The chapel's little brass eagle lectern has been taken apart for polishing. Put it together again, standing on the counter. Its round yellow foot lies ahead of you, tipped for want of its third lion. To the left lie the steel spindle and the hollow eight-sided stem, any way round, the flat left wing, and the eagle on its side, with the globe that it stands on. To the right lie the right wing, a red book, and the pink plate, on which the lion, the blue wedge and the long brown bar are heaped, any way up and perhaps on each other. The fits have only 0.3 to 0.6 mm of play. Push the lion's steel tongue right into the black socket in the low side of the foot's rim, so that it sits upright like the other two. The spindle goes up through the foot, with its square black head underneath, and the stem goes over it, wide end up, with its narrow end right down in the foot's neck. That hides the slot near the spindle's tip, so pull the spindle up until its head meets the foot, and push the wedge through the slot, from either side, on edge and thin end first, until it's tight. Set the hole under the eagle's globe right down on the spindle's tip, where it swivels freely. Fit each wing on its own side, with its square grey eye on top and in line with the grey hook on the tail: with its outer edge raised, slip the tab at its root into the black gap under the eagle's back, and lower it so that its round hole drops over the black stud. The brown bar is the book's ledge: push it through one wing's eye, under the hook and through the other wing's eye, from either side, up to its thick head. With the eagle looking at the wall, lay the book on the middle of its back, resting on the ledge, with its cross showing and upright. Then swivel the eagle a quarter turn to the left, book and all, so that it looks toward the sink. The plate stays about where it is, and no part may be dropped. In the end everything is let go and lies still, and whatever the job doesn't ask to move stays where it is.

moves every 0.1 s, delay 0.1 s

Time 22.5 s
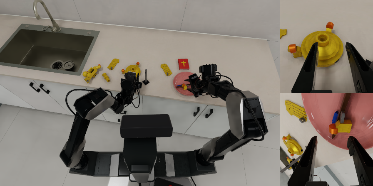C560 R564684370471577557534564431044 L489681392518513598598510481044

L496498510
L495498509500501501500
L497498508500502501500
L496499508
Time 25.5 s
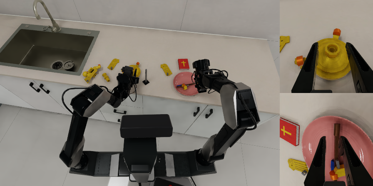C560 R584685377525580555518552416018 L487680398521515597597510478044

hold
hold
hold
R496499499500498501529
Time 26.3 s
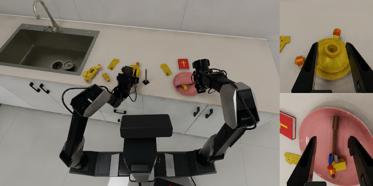C560 R578686375512583554523551417045 L487680398521515597597510478044

R476495492498486509500
R483496493498490507500
R486496495499492506500
R487497496500493505500
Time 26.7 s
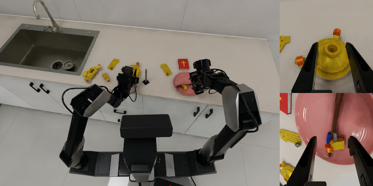C560 R570685372495586551530550419045 L487680398521515597597510478044

R489497496500494504500
R491497496500494503500
R491497497499495503500
R494498498499497502500
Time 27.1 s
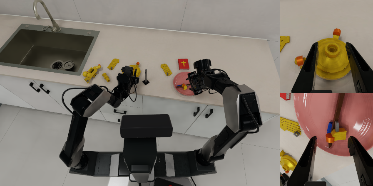C560 R567684371487586549533551420045 L487680398521515597597510478044

R494498498500496502500
R493499497500495503500
R493499497499496503500
R496499499
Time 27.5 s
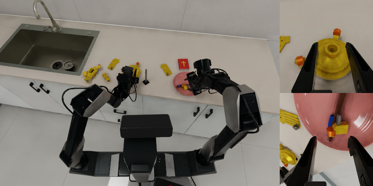C560 R564684370482586548535551422045 L487680398521515597597510478044

hold
hold
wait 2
R499503500502499501500 L500503502
R498507501503499501500 L501506504500501501500
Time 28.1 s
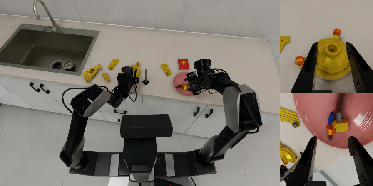C560 R564684370480585548536552423045 L487680398521515597597510478044

R498512501503500501500 L502510507
R498513501 L502511509
R498512501502500501500 L502509508
R498508500 L501506505
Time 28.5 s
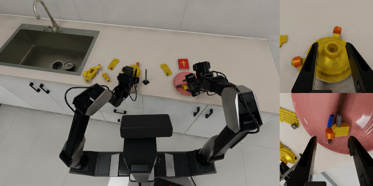C560 R563688371479583552535556425045 L487684401521515596597511477044

R499508500 L502504504
R499508501 L502504505
R499509501 L502506505
R499508501 L501505504
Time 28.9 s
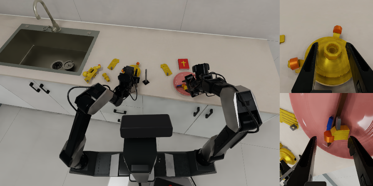C560 R563690372479583552535556425045 L488686403521515597597511477044

R499507501 L501504503
R499507500 L501503503
R499505500 L500502502
R499503499
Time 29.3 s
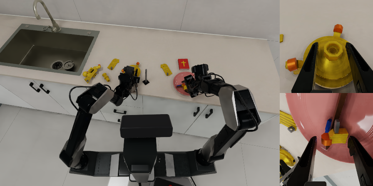C560 R562692372479583552535556425045 L488687404521515596597511477044

R499502500500500501460 L500500500501500501460
R499501500500500501460 L500499500501500500460
R500501499500500500464 L500500500500500500470
R500501499500501500464 L500500500500500500474
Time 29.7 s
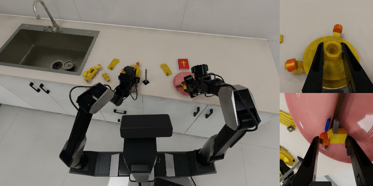C560 R562692372478583552535556425038 L488687404522515596596512476027

R500501500500500500464 L500500500500500500474
L500500500500500500473
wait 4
R501497500 L500496500
R500493500 L500492500
R500486499 L500483500
